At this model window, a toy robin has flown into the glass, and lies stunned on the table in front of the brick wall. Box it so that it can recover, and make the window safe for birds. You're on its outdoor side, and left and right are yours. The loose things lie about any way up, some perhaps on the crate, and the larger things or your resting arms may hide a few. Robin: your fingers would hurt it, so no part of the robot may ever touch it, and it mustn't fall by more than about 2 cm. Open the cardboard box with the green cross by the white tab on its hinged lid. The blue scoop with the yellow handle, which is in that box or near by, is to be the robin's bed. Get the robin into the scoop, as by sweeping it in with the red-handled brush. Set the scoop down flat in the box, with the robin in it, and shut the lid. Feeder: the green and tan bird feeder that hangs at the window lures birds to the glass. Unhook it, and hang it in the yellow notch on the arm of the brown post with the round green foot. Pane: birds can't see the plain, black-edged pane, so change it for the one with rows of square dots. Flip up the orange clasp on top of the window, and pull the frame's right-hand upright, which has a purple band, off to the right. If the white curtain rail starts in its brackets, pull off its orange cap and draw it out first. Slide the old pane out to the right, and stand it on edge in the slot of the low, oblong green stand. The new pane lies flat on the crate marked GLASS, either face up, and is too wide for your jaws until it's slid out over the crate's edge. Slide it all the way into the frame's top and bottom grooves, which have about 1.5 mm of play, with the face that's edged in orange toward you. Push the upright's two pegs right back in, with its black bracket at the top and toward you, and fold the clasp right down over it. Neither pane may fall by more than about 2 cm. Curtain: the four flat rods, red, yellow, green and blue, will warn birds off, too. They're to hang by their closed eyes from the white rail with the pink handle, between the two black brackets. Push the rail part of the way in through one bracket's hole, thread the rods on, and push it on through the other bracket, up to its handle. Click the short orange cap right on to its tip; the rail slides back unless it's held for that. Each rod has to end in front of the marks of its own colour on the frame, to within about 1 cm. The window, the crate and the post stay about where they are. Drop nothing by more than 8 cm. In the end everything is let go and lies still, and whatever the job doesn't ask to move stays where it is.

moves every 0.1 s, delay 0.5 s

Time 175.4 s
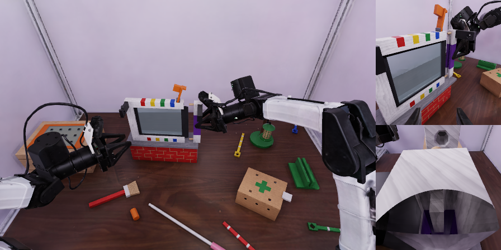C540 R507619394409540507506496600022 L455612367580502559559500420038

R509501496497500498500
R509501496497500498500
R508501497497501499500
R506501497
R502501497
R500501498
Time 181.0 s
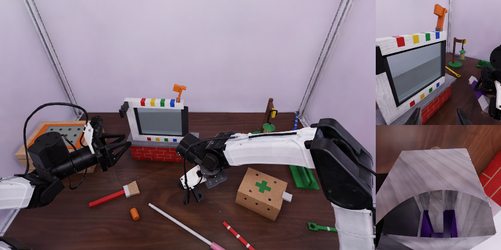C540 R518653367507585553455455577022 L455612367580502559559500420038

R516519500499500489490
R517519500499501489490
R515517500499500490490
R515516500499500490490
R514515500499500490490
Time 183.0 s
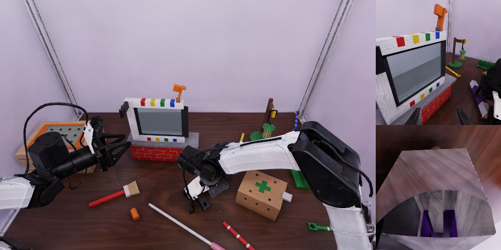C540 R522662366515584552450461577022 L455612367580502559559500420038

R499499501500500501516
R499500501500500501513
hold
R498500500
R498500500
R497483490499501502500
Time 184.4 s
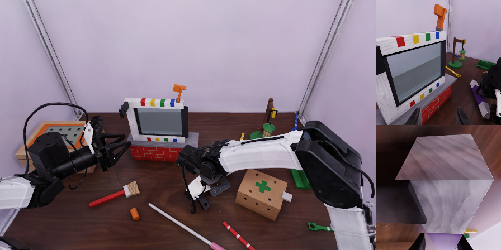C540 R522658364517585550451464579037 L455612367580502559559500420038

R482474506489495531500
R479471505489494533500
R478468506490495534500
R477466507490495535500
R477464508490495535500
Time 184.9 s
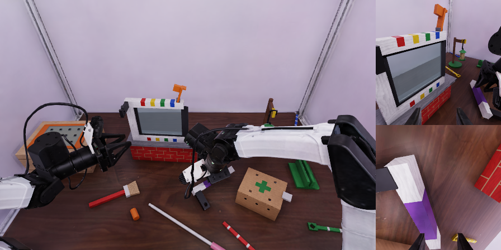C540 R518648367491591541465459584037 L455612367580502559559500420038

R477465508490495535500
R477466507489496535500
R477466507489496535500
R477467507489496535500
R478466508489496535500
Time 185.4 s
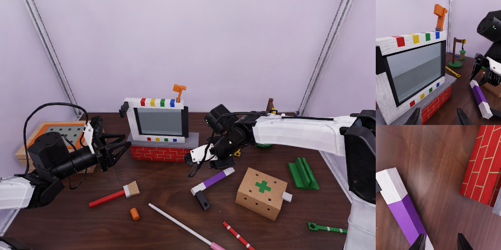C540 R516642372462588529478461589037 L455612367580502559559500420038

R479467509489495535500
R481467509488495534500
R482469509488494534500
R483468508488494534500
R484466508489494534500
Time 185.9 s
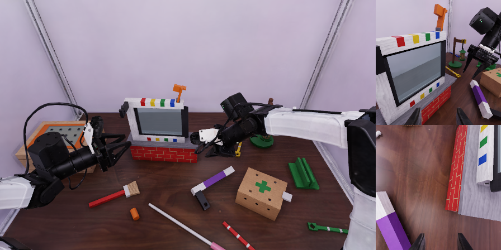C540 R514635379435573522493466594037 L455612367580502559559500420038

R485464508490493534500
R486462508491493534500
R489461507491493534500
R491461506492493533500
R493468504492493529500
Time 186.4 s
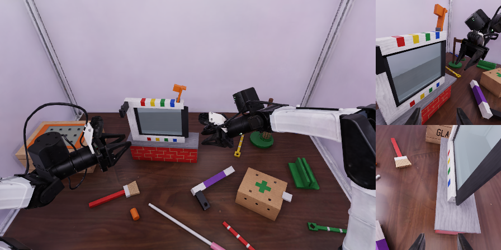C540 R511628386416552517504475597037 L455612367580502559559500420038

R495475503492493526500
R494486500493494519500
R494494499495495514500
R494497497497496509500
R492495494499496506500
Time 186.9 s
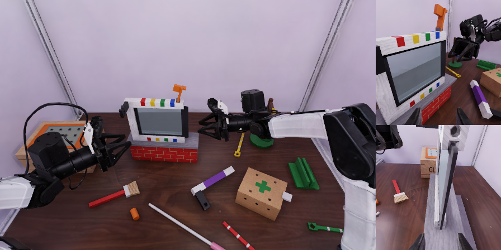C540 R508620393403518514512491599037 L455612367580502559559500420038

R490494492501495504500
R488493490502495503500
R488494492502495503500
R485494491503495503500
R484492491503495503500
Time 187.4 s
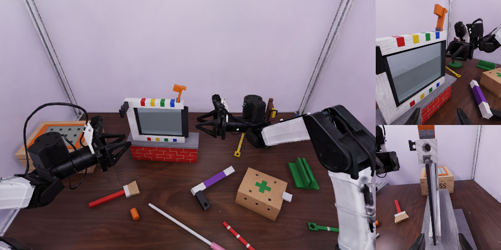C540 R507620396401505513513501599037 L455612367580502559559500420038

R487490493504496503500
R490487495504496503500
R492486496505497503500
R492486496504497503500
R493487496504497503500
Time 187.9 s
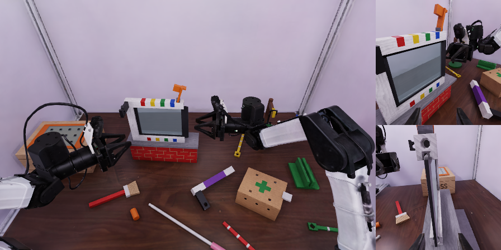C540 R505622395401504512512502599037 L455612367580502559559500420038

R493487496504497503500
R493488496504497503500
R495492497503498502500
R498496498
hold
hold
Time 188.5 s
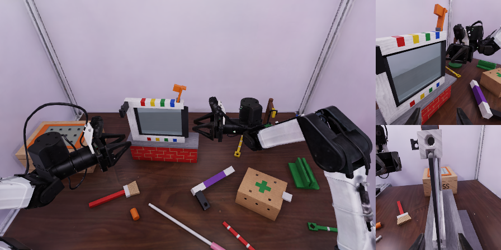C540 R504620395401503511511501599037 L455612367580502559559500420038

hold
hold
hold
hold
hold
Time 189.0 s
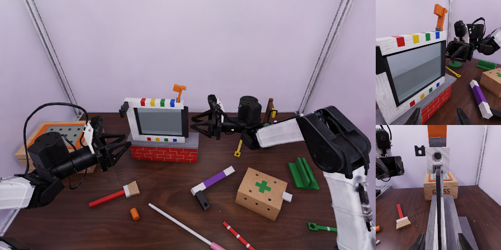C540 R502618394400501509509498600037 L455612367580502559559500420038

R489497502
R477494504499502499500
R472495503
R471501501497502498500
R475507502496503498500
R478511506496504498500
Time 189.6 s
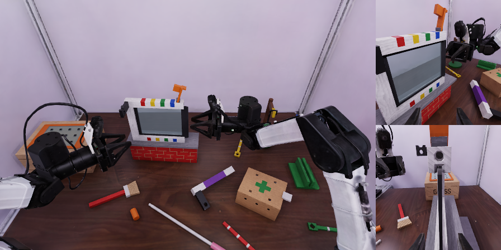C540 R502618394400501508508498600037 L455612367580502559559500420038

R482512507496504498500
R483511506496504498500
R486509504497503498500
R487508503498502498500
R491507503498502499500
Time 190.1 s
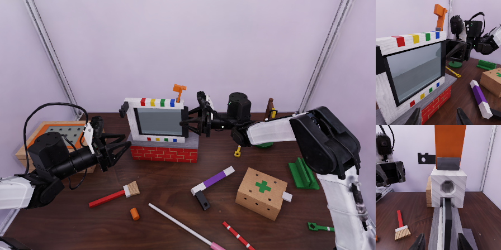C540 R492615394400500506506496600037 L455612367580502559559500420038

R494506503498502499500
R497506503498502498500
R498504503498502499500
R498502502498502499500
R498503502498502499500
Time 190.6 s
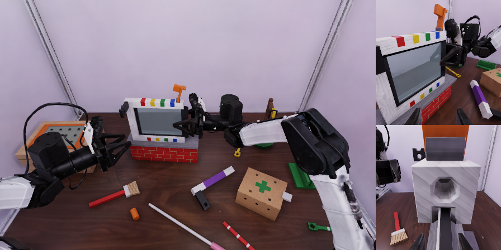C540 R487617395400500506506497600037 L455612367580502559559500420038

R499504502498502499500
R499503501
R499502501499501499495
R500502500499501499495
R500501500500500499490
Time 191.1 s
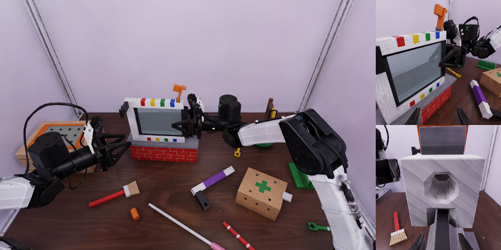C540 R486618395400500506506498600037 L455612367580502559559500420038

R500500499500500500490
R500499499501500500490
R500498499501500500490
R500498499501500500490
R501499499501500500491
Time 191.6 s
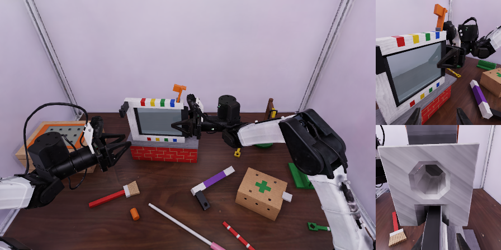C540 R486619395400502508508499600030 L455612367580502559559500420038

R501498499501500500493
R501498499501500500494
R501499499501500500495
R501498499501500500495
hold
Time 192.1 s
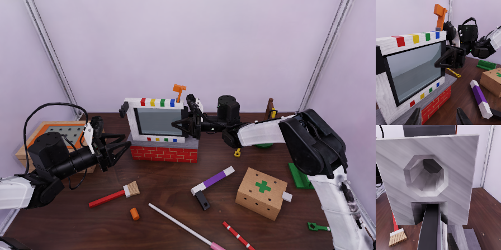C540 R486619395400502508508500600012 L455612367580502559559500420038

hold
hold
R514496499502499501505
R526493498503499502500
R532494498503499502500
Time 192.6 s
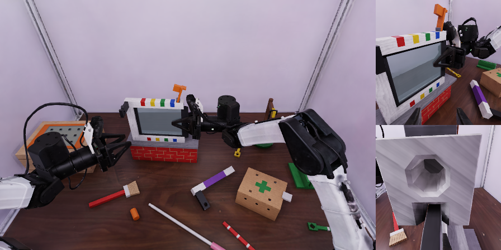C540 R486619395400502508508500600004 L455612367580502559559500420038

R534494497503498502500
R533493497503497501500
R533493497503497501500
R533493497503498501500
R532493497503498501500
R531492496503498501500
R531492496503498502500
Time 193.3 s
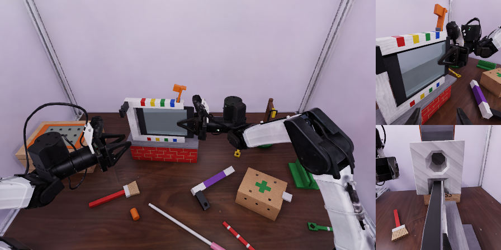C540 R492619395400502509509500600004 L455612367580502559559500420038

R530492496503498502500
R528492496503498502500
R523492496502498501500
R520493497
R518493497
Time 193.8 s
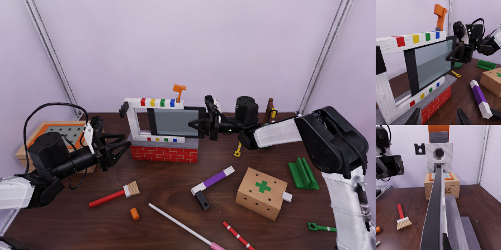C540 R502619394400502509509499600004 L455612367580502559559500420039

R517494497
R514493497
R513494499501499501500
R513495501500500501500
R514496502
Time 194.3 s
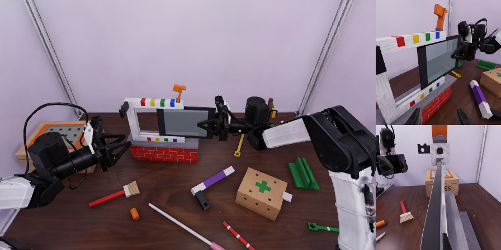C540 R508619393400502509509499600004 L455612367580502559559500420039

R513496502
R512496501
R510495501
R509495502
R509495502
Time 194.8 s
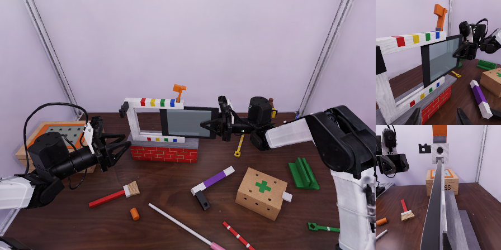C540 R511619393400502508508499600004 L455612367580502559559500420039

R509495501
R509495502
R509495502
R508495502
R506496501
R502495500
R500495500
R499495500
R499496500
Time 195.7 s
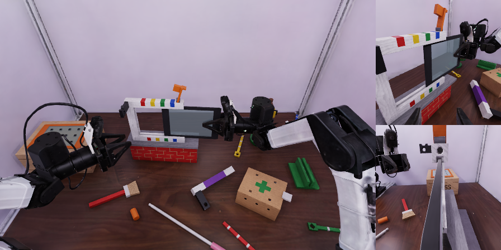C540 R513619393400502508508499600004 L455612367580502559559500420039

R499496500
R499496501
R499496501
R499496501
R499496501
R499496501
R500496501
R500496501
R499497501
R499497501
R499497501
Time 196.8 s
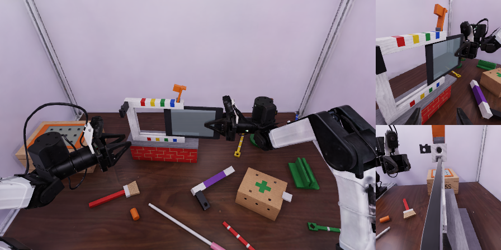C540 R514619393400502508508500600004 L455612367580502559559500420039

R503497499501500500490
R507496498
R511496497502499500497
R511496497
R513496497503499500497
R514497496503499500497
R517497496503499500497
R518497496504498500497
R518497496504498500497
R517497496504498500497
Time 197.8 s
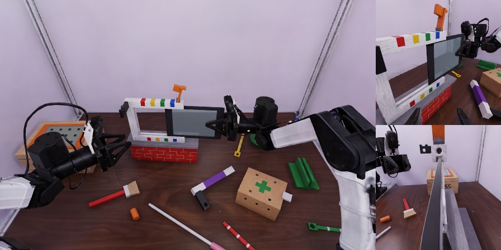C540 R515619393400502508508501600004 L455612367580502559559500420039

R517497495504498500497
R517498495504497500497
R517498494504497500497
R517498494504497500497
R516498493503497500497
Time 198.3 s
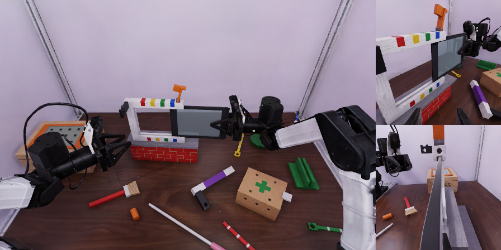C540 R520618392400502508508501600004 L455612367580502559559500420039

R516499493503497500497
R516499493503497500497
R516499493503497500497
R516499494503497500497
R516500494503497500497
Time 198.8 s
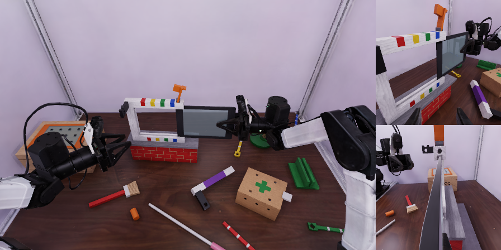C540 R525618392400502508508500600004 L455612367580502559559500420039

R515500494502497500497
R514502493501497500497
R510505492500497499497
R507510491497496499497
R506514491495496499497
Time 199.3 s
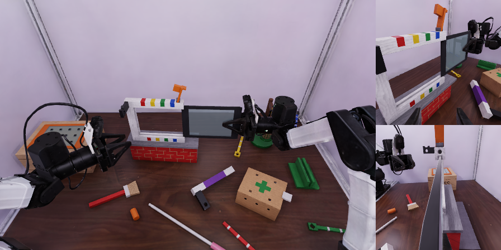C540 R530617392400502508508500600004 L455612367580502559559500420039

R508516493494496499497
R509516493494497498497
R506515493494496498497
R503515492494496498497
R500516491494495498497
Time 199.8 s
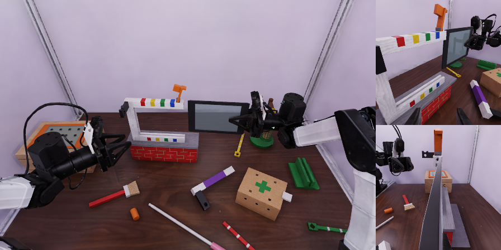C540 R535613393401500511511494599004 L455612367580502559559500420039

R500517491494495498497
R500517492494495498497
R499517492494496498497
R500516493494496499497
R500514495494497499497
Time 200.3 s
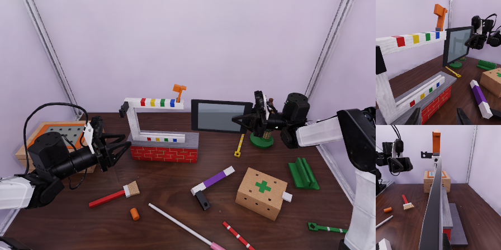C540 R537613393401500512512494599004 L455612367580502559559500420039

R500510498496498499497
R500508500
R500507502
R500505502
R500504502
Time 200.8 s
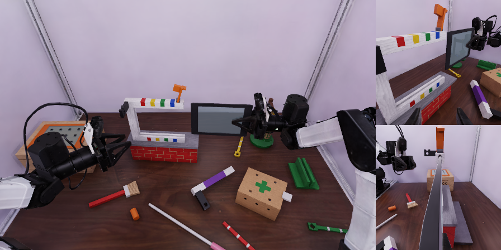C540 R537615391400501509509496600004 L455612367580502559559500420039

R500504502
R500503502
R500502502
hold
hold
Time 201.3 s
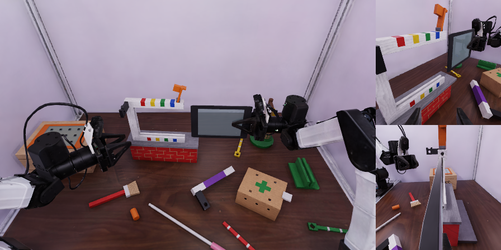C540 R537616390400502508508499600004 L455612367580502559559500420039

hold
R500498501
R500498501
R500498501
hold
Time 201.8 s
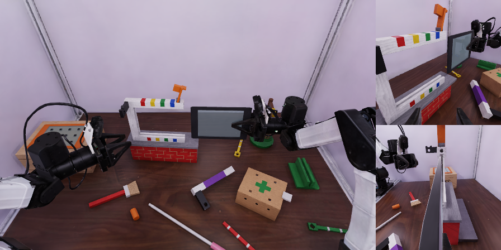C540 R537618391400502508508500600004 L455612367580502559559500420039

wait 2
R493487492501498502497 L505497495500505503500
R487476484502496505497 L510495489501510506500
R484471479502495506497 L513493486501513507500
R479462470504494507497 L516479479505517508500
R473457462505493507497 L518471473507520508500
R469452456507493507497 L521465467509524509500
R467447454509494507497 L522464463510525509500
R465447455510495507497 L522466463509525509500
R464452456510497506497 L520468464508524509500
R467457463509498505497 L515475472506519508500
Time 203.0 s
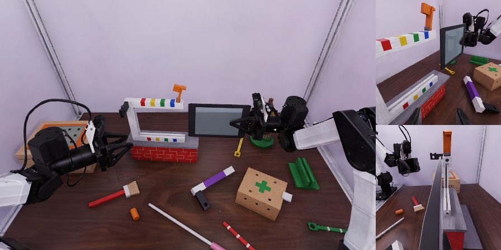C540 R534613387400498504504500600004 L458610364586506551551504414039

R470462469508499504497 L510482478505515506500
R476467477507501504497 L507490482503511505500
R480471485506502503497 L506494485501509504500
R484471487506502504497 L505492488501507502500
R487469487507501504497 L504492490501505501500
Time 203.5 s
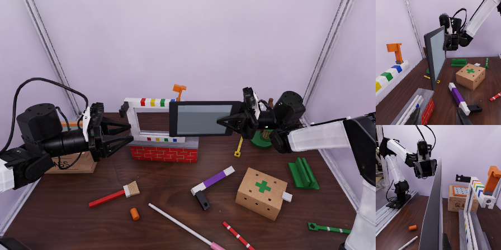C540 R520597371401493490491488599004 L464593355595507530528520406039

R489470485507501505497 L503494492501504501500
R490471485507501505497 L503494493501504501500
R492472487506501505497 L503492494502504500500
R494473490506501504497 L503492494502504500500
R495474491506501504497 L503494494501504500500
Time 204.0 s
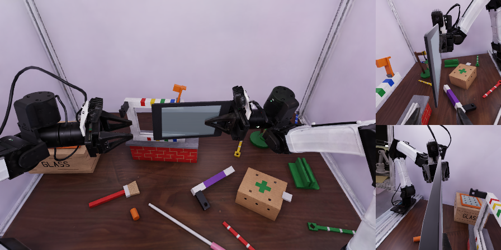C540 R511590361402492484486482597004 L466589352597511522519525405039

R496474490506501505497 L503494494501503500500
R496474487506500505497 L503495495500503500500
R496475487506500505497 L503496495
R497476489506501505497 L503496495
R498477492505501505497 L503498496
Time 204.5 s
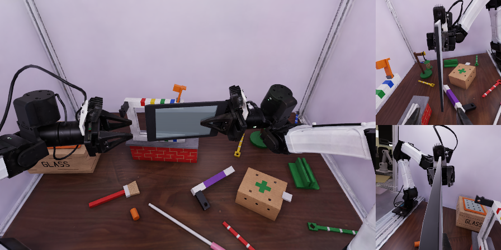C540 R508588358402492482484480596004 L466588351597511521518526405039

R499478493505502505497 L502500497
R499479494504502505497
R499479494504502505497
R499479494505502504497
R499480495505502504497
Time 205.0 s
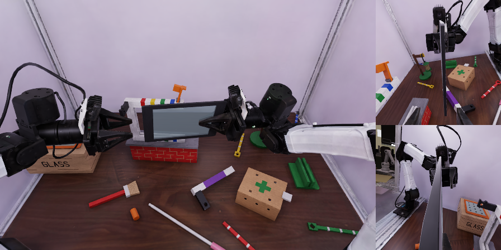C540 R507587356402492480482478596004 L466587350598511519516527405039

R500484497504501503497
R499492500
R499500503
R499504503
R499504502
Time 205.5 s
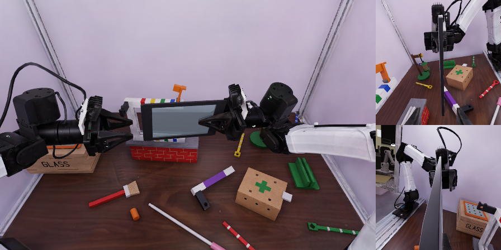C540 R507584355402491480483476595004 L467587350598511518515526405039

R499504502
R499504502
R499503502
R499503502
R499503502
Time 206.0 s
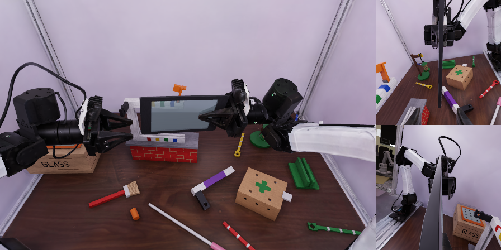C540 R507580354403489481484472595004 L467587350598511518515526405039

R499504501
R499504501
R499503501
R500502501
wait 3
L508499511501496499500
L517498521502492498500
L516498520502493498500
L519498517502494498500
L519496511502496497500
L519495507502498497500
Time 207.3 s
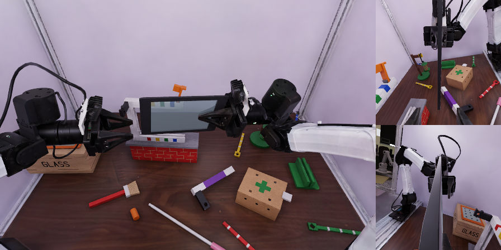C540 R507581354402489481484472595004 L467587350598511519515527405039

L518497507
L514496508500498498500
L511494507
L510494505
L508495503501499499500
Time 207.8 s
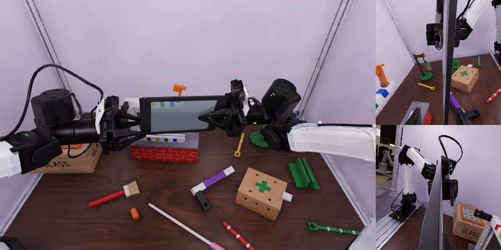C540 R507581354402489481484472595004 L476589353597511521517527405039

L508495503
L508496502501500499500
L507498501501501499500
L507499499501502500500
L505498500
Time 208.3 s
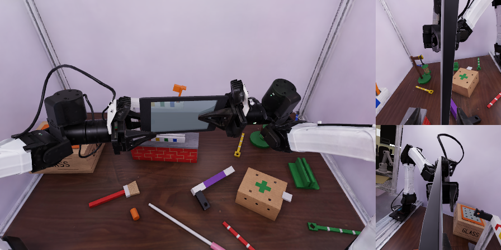C540 R507581354402489481484473595004 L480590353597511520517527405039

L503496501
L502497502
L501498502
L501498502
L501499502
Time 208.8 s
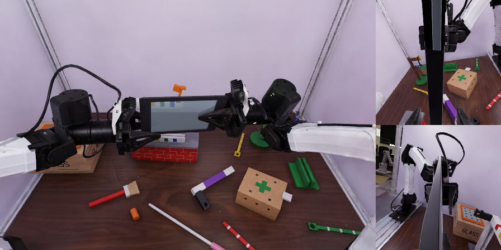C540 R507581355402489481484473595004 L483590353598511518515527405039

L501499502
L501499502
L500498501501499499461
L500497501501499499461
L500498500501499499479
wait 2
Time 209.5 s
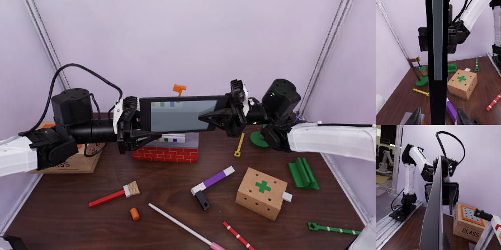C540 R507581354403489480484473595004 L483589353598511518514527405039

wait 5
R500501500499500500531
R500501499499500500531
R500501499499501500524
L499496500
R500502500 L499495500
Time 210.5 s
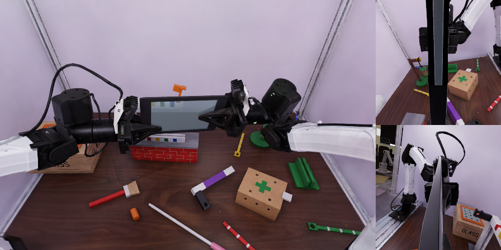C540 R507581355402489480484472595004 L484589353598511519515528405004

R500502500 L499495500
R514504496500498500500 L499496500
R529506493500495500500 L499496500
R534508491501494499500 L499496500
R541510496501496498500 L499497500
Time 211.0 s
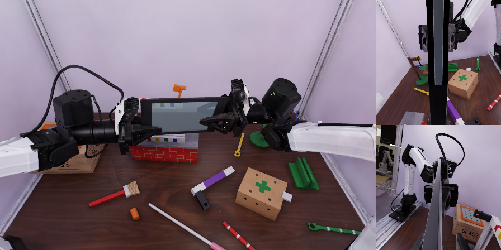C540 R507580355403489480484472595033 L484590353597511519516527405004

R543509500501498498500 L499497499
R533508498 L500497499
R526511502499500498500 L500497499
R518515505497500497500 L500497499
R508522508493505495500 L491509495497503503497
R500527512489509494500 L483521490494504506497
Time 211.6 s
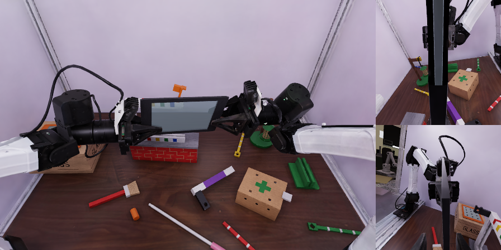C540 R515582355403489479483472595033 L484590353598511519516528405004

R492531513486512493500 L476534486492505509497
R492523512489512495500 L479538487491504510497
R493526506491512493500 L477545489491503512497
R495531499492512491500 L474547492491501512497
R496533494493511489500 L469549494492499513497
